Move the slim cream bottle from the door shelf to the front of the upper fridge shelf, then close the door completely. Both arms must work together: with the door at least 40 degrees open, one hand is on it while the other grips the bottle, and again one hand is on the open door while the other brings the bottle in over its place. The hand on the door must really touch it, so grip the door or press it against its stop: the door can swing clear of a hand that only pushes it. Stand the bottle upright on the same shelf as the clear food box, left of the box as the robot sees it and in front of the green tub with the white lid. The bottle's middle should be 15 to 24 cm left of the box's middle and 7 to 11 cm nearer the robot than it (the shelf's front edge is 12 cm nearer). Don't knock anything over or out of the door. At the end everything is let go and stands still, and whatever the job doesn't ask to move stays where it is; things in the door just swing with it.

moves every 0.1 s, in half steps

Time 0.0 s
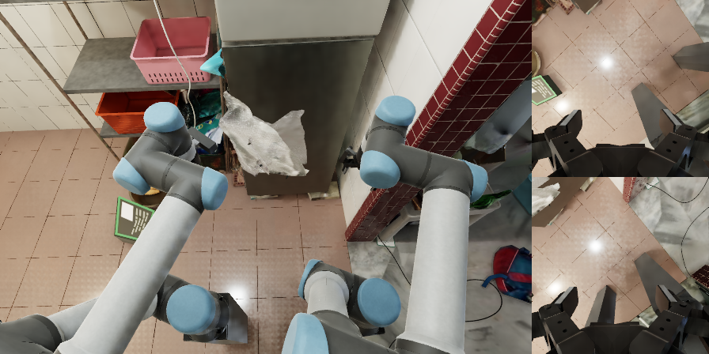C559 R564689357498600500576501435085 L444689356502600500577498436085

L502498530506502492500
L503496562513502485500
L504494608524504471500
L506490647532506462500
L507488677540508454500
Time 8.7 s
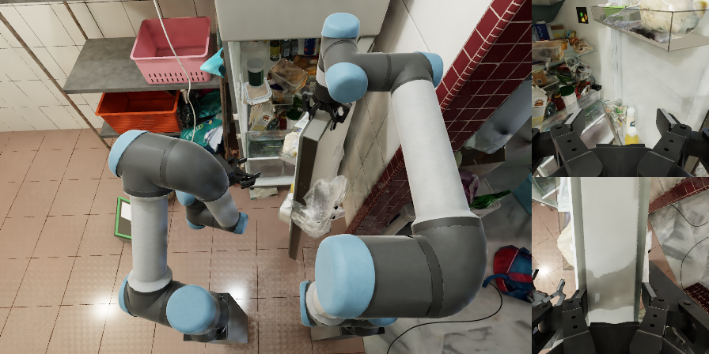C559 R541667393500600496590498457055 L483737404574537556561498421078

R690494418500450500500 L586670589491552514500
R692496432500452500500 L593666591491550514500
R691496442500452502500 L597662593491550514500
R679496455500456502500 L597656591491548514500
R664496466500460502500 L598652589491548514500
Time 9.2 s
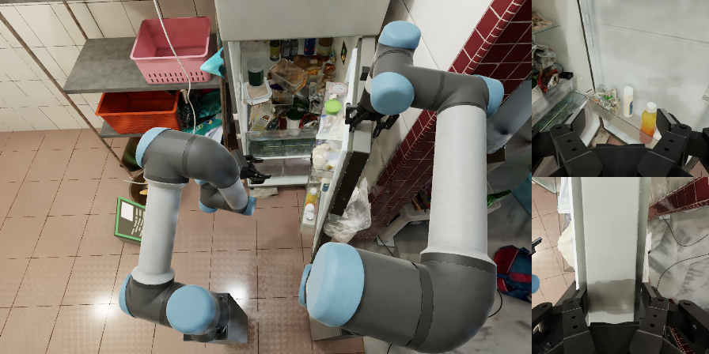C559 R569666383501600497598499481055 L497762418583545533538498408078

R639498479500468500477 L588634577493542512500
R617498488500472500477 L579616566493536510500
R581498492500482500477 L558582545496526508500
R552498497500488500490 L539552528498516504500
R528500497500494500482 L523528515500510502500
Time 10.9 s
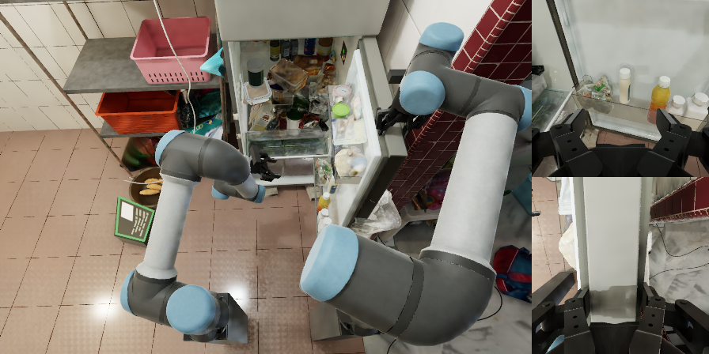C559 R587666381501600497600499496050 L509779428585550516520497402078

L583556520500510500482
L613576528500514500490
L636592533498518500492
L652602536498520500500
L660608536498520500500
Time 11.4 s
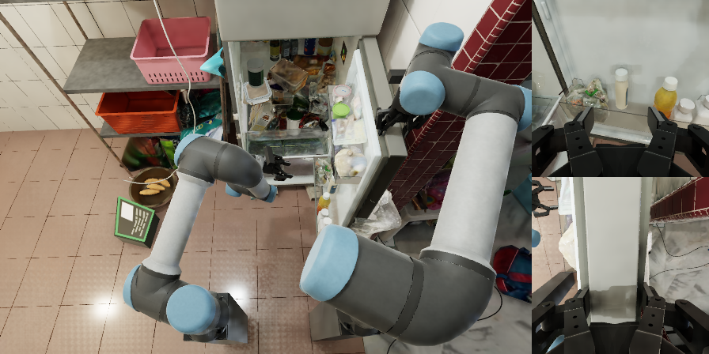C559 R587666381501600497600499496050 L525790432586550510513497401060

L664610536500520500500
L666610535500520500500
L668612535500522500500
L665608529500518500500
L663604522500514500500
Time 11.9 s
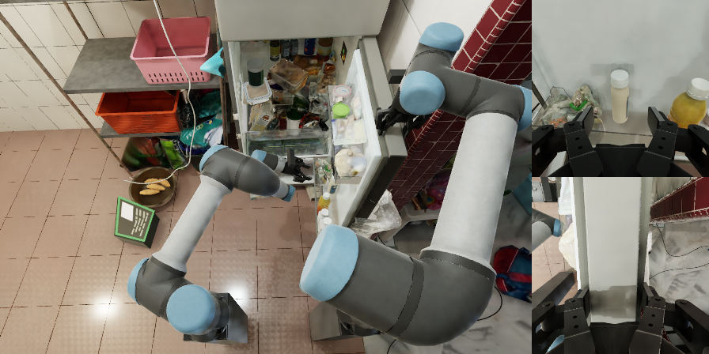C559 R587666381501600497600499496050 L550807438587549500502497400060

L644590513500510500500
L626578506
L588554503
L556536501
L530520500
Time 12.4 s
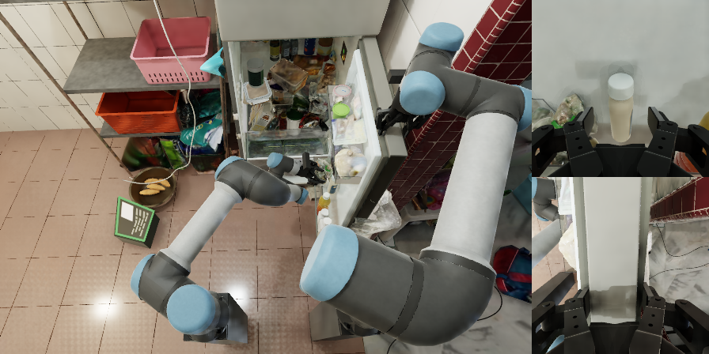C559 R587666381501600497600499496050 L567817439587549497499497400060

L516512501
L506506500
L504504502
hold
hold
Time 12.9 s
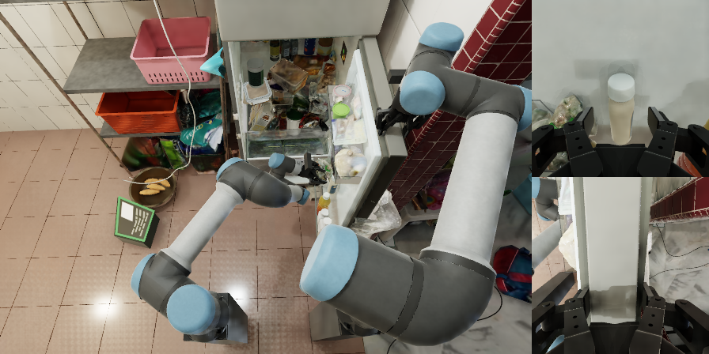C559 R587666381501600497600499496050 L569818439587549497499497400060

hold
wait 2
L520514497
L540528496
L562540495
L578548496
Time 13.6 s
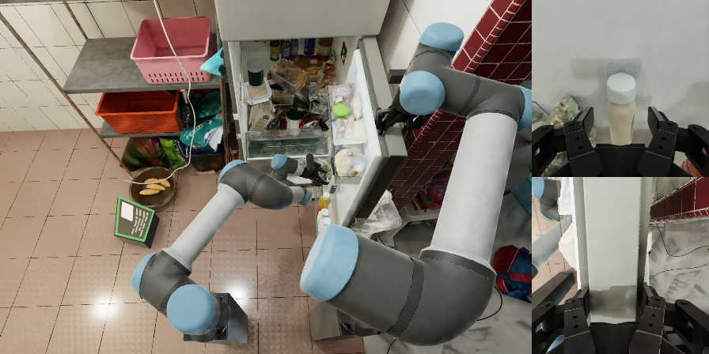C559 R587666381501600497600499496050 L573821439587550497499497400060

L580546496
L576544496
L558532497500500500460
L540522498500500500460
L524514497500500500460
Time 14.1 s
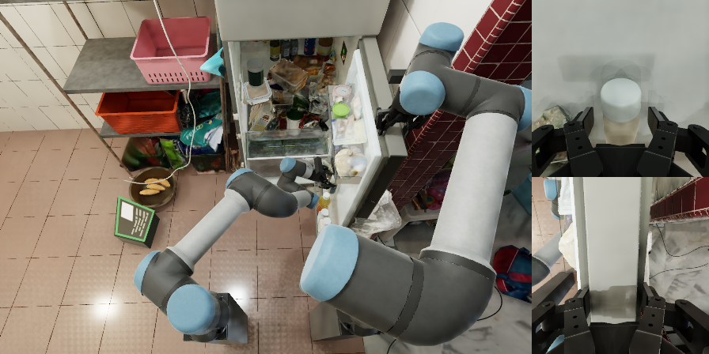C559 R587666381501600497600499496050 L582826438587550497499497400060

L512508499
L506504498500500500468
L502502498500500500479
L502502498500500500479
L500502498500500500479
L496484500
L490466501
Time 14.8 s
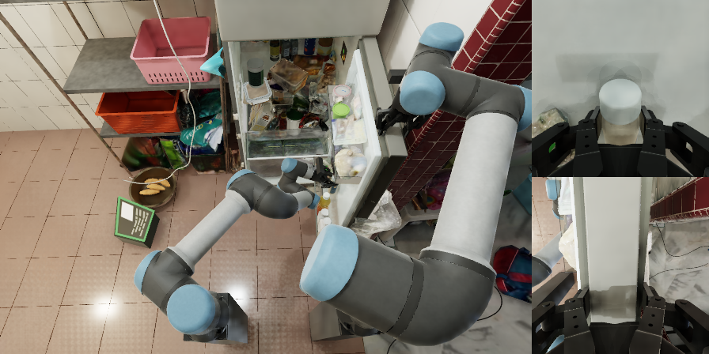C559 R587666381501600497600499496050 L584827438587549497499497400039

L480428503
L472392507
L461348510
L455316514
L443294517
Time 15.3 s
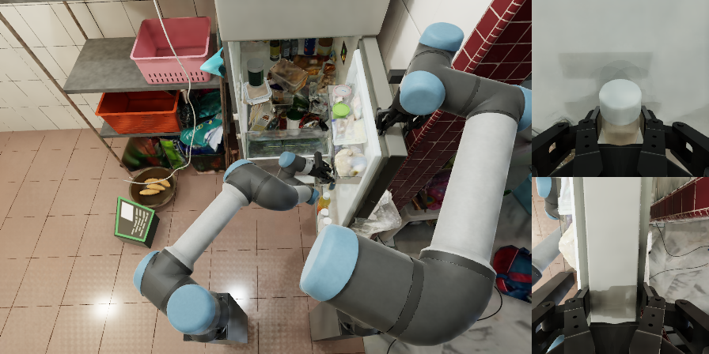C559 R587666381501600497600499496050 L580812438586550497499496400039

L435284519
L413294526500484498490
L396308531500468498490
L370334539500448500490
L351354546502434500490
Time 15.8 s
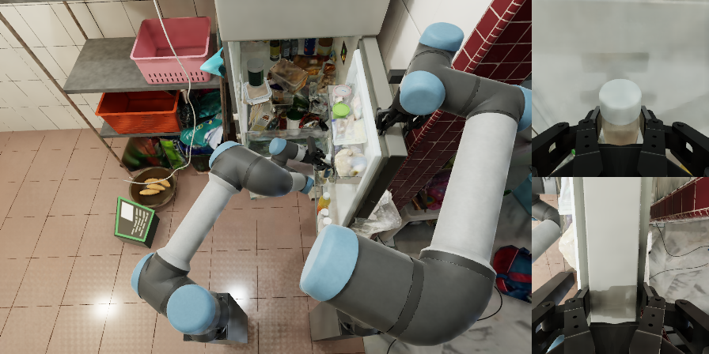C559 R587666381501600497600499496050 L567785441586550506510495401039

L335370552502424500490
L325378555502418500490
L323384563502416500490
L320386569502414500490
L324390579502414502490
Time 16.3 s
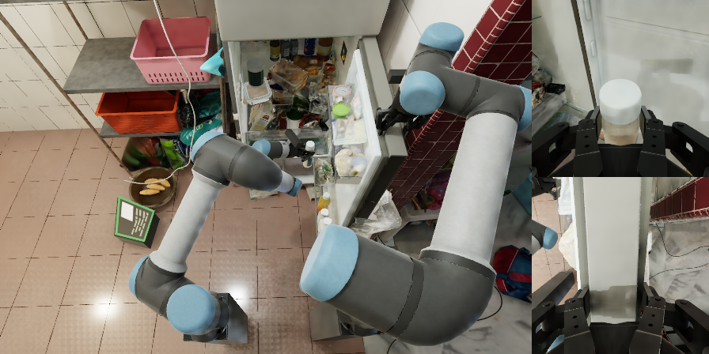C559 R587666381501600497600499496050 L543770450575552540549496413039

L325392587502414502490
L328392603502418500490
L332392616504422500490
L337394630504426500490
L343396640504428500490
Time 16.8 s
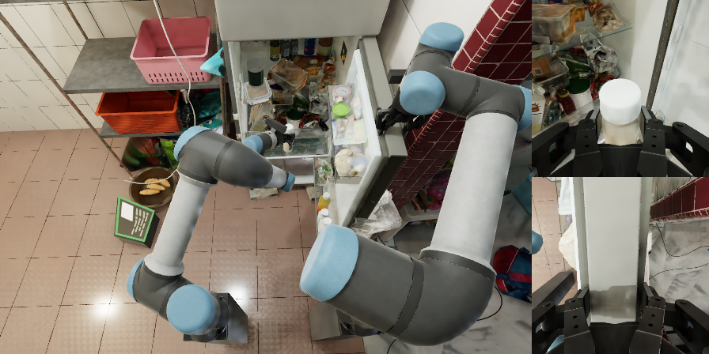C559 R587666381501600497600499496050 L519756465552553567580497441039

L350398650504430500490
L356398659504432500490
L359400665504434500490
L363400667504434500490
L367402665504436500490
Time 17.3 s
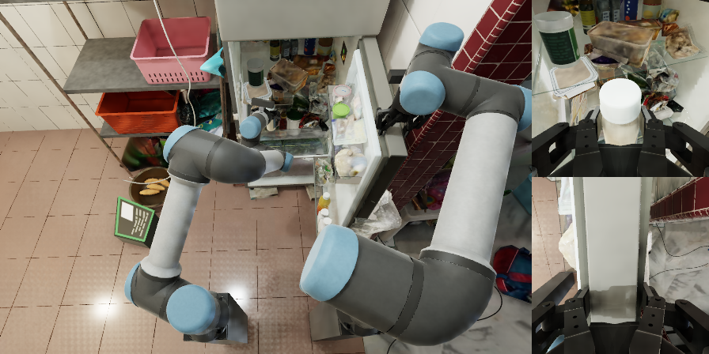C559 R587666381501600497600499496050 L498743489525552582596498472039

L370408662504438500490
L385420642504446500490
L398432623504452500490
L425450586502466500490
L449466555502478500490
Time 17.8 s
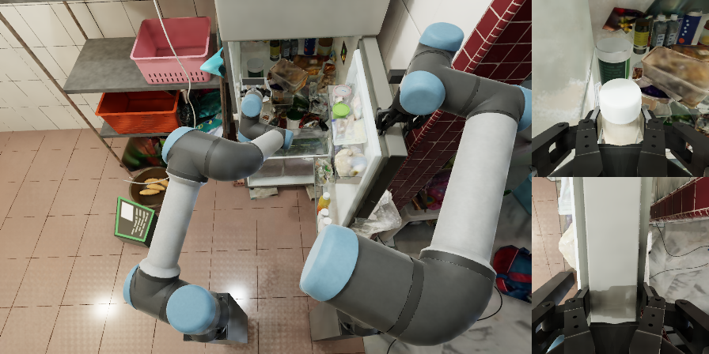C559 R587666381501600497600499496050 L483733509502551586600499498039

L466478530502488500490
L479486515500494500490
L484490507
L488492505
L490494503
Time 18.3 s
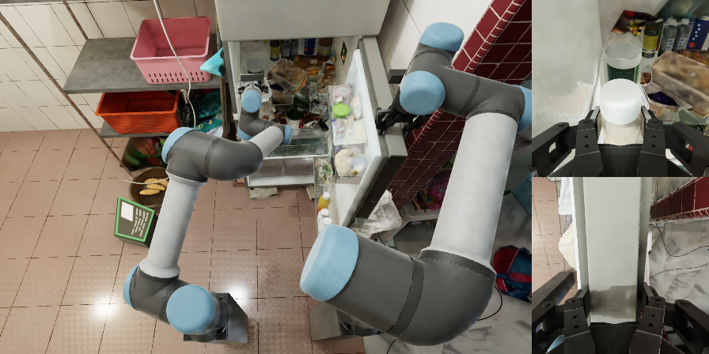C559 R587666381501600497600499496050 L481732512499551586600499502039

L492494502
L496494500
L500496500
L502496498
L502496498
L502496498
L502496498
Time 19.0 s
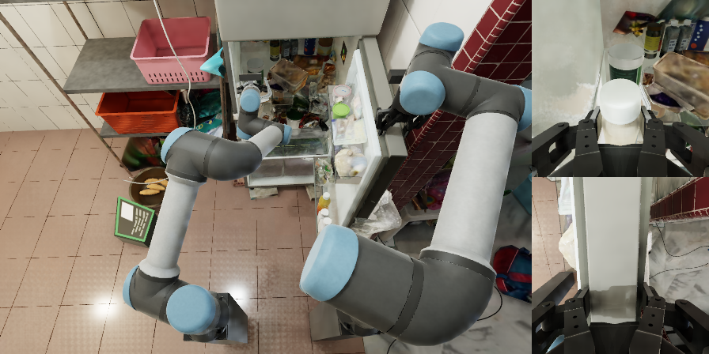C559 R587666381501600497600499496050 L480731512498551586600499502039

hold
hold
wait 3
L502504530
L503508562
L505514598
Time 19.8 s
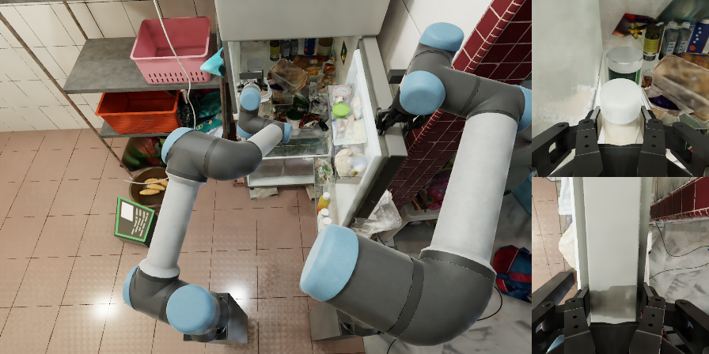C559 R587666381501600497600499496050 L480730515499551586600499502039

L504520626
L501524638500498502490
L499526642
L498530620
L495534596
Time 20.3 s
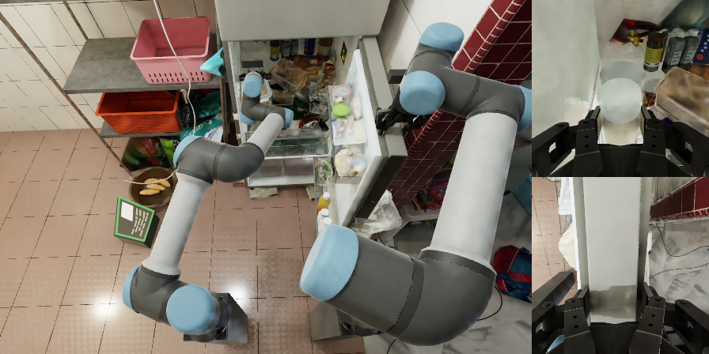C559 R587666381501600497600499496050 L481732533498550586600499502039

L495540562
L494546538
L495546520
L493546510
L494538504500500500527
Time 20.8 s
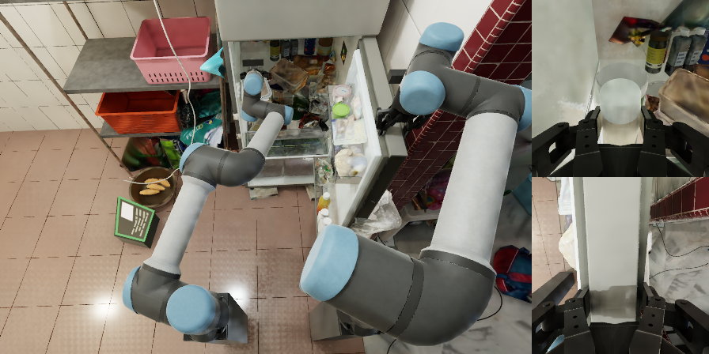C559 R587666381501600497600499496050 L482736540498550586600499503039

L494532502500500500527
L494524502500500500527
L494520502498500500527
L494518502498500500524
L494518502498500500509
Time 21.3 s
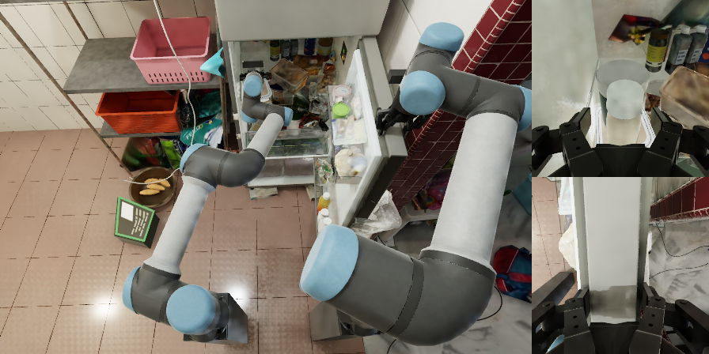C559 R587666381501600497600499496050 L481738541498550587600499502066

L495508476
L498496452
L501476410
L504454376
L508438342
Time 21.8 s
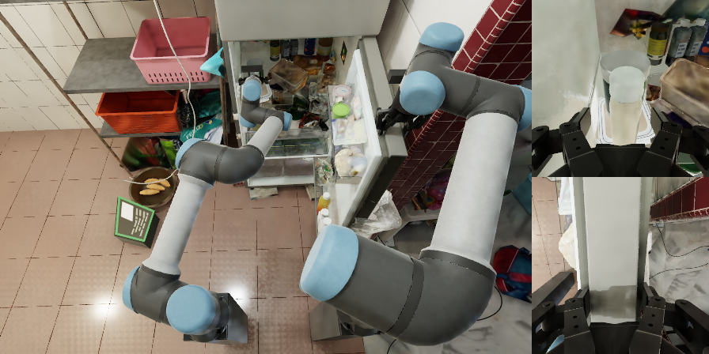C559 R587666381501600497600499496050 L480738532498551586600499502066

L507426320
L502418310
L494414309
L491420329
L488428349
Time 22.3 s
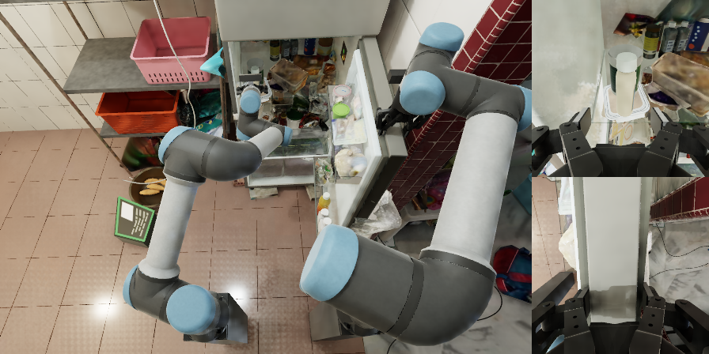C559 R587666381501600497600499496050 L480728506498551586600499502066

L491446393
L496460430
L500474460
L503480478
L505484488
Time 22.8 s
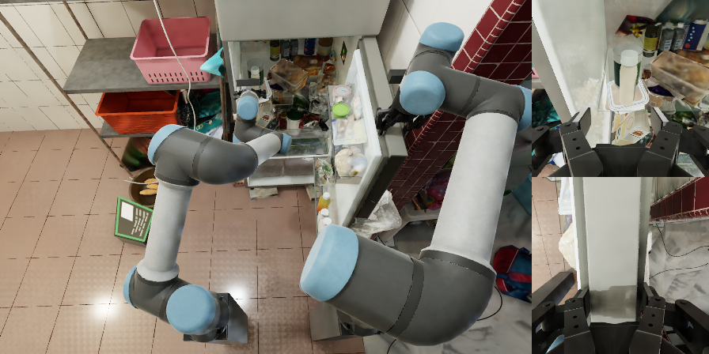C559 R587666381501600497600499496050 L478724495498551586600499502066

L506486492
L506488496
L506492498
L504496500
hold
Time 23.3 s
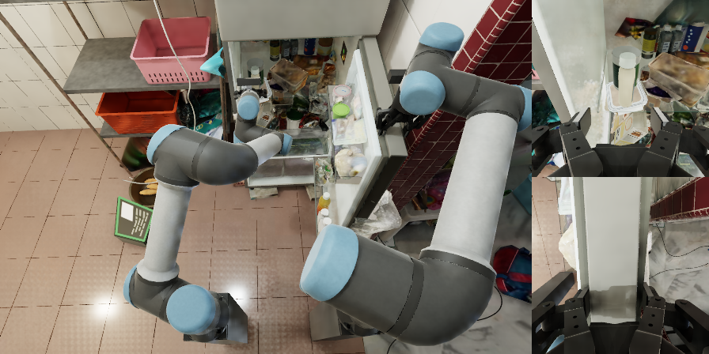C559 R587666381501600497600499496050 L479722495498550586600499502066

hold
hold
hold
L483492473502502500460
L469484444502506500460
R482500501500506500490 L447470403504510500460
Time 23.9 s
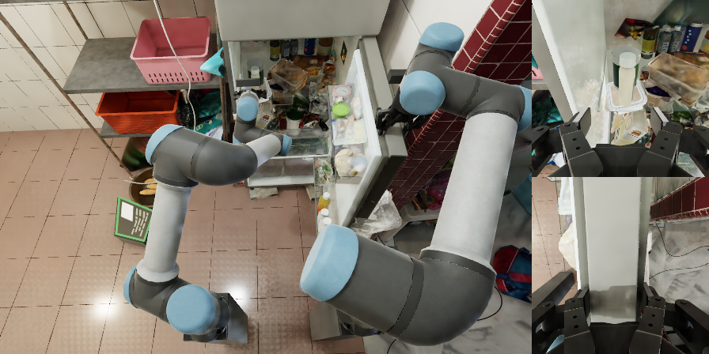C559 R587666381501600497600499496050 L478721492499550587600499501061

R464500502500510500490 L429460370506512500490
R436500505500516500514 L414452343508514500460
R411500507500522500505 L405448327508516500466
R379502514500528498505 L405442317508516500479
R355502519500534498505 L408438311508518498482
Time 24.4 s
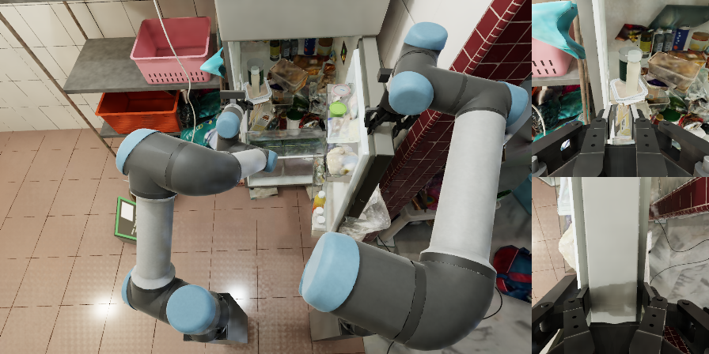C559 R577666382501600496599499487055 L467714469506547588600499494015

R332502529500540498500 L424436312510516499488
R316502539500544498500 L437434317510514499500
R309502550502546500500 L457432324510512499500
R305504560502548500500 L473432330510508499500
R306504570502548500500 L490430335510506499500
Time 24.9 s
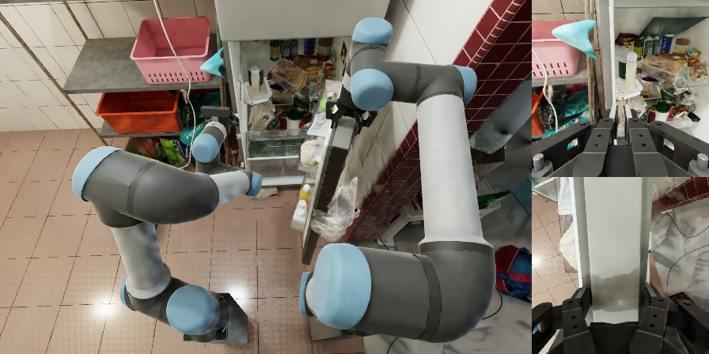C559 R551667389501600496594498465055 L458703442513542590599499487008

R308504580502548500500 L504430340510504499500
R313506591500550498500 L516428343510504499500
R317506599500550498500 L522428345510504499500
R324506609500550498500 L524430353510504499500
R332506616500548498500 L523434361510504499500
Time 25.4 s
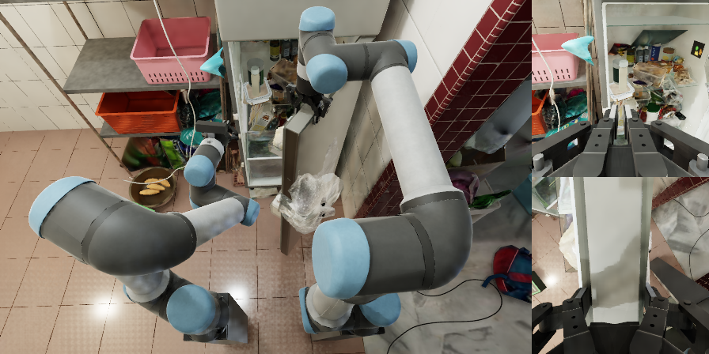C559 R525667403501600496581497442055 L461692419515537592599499484008

R352504617500544500500 L520448385508502498500
R368502615500542500500 L515458407506502500500
R386482608500538500530 L509474436
R401462601500534500530 L506486460
R411438596500532500530 L533482484
